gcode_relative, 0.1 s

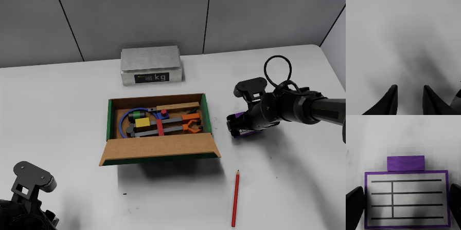R 389 -247 23, 39 7 -92, 18 -98 0, 83. L 171 235 72, 19 -12 -97, -51 -86 1, 24. Camera 12 -8 677, 54 -6 -84, -10 -99 0

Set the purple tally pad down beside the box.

T1 G91 G1 X-0.6 Y0.0 Z-0.8 A0.0 B0.0 C0.0 S96.8
T2 G91 G1 X0.0 Y0.0 Z0.0 A0.0 B0.0 C0.0 S24.7
